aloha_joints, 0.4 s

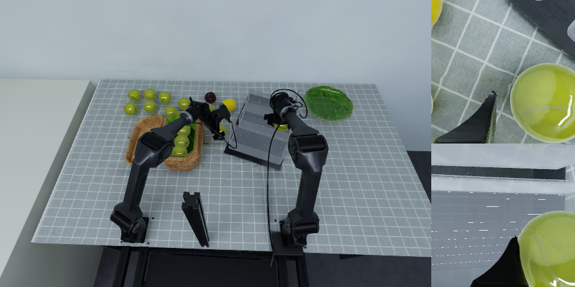R joints 7 122 -95 -20 61 33, 460 -301 75, 18 -29 -94, -32 -92 22, 61. L joints -29 133 -109 -15 51 45, 449 -7 42, 18 -34 -92, -92 -39 -4, 91. Camera -166 -21 934, 52 2 -86, 3 -100 -1
[-0.505, 2.318, -1.902, -0.256, 0.892, 0.780, 0.91, 0.115, 2.137, -1.656, -0.351, 1.062, 0.572, 0.61]

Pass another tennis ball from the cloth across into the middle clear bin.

[-0.508, 2.349, -1.885, -0.280, 0.839, 0.805, 0.92, 0.104, 2.161, -1.618, -0.364, 0.991, 0.594, 0.35]
